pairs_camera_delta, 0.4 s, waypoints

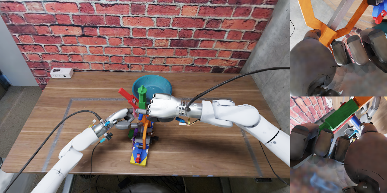R -2 72 720, -54 23 81, 75 57 34, 36, tips -22 -133 248, -19 -178 249, -3 -137 150, 18 -140 143, 34 -151 127. L -13 114 843, 95 29 7, 18 -74 65, 26, tips -45 148 237, -44 183 237, -19 146 142, 0 150 131, 19 159 122. Camera 890, 0 -66 -75

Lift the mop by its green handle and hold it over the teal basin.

R: position x=+39 y=-24 z=-46 rotation rx=-21.2 ry=-8.7 rz=+19.5 grip=+9 thumb thumb_x=-1 thumb_y=+3 thumb_z=+1 index index_x=-1 index_y=-4 index_z=+1 middle middle_x=+0 middle_y=+0 middle_z=+0 | L: position x=-1 y=-1 z=+0 rotation rx=-0.6 ry=-0.1 rz=+0.6 grip=-26 thumb thumb_x=+0 thumb_y=+0 thumb_z=+0
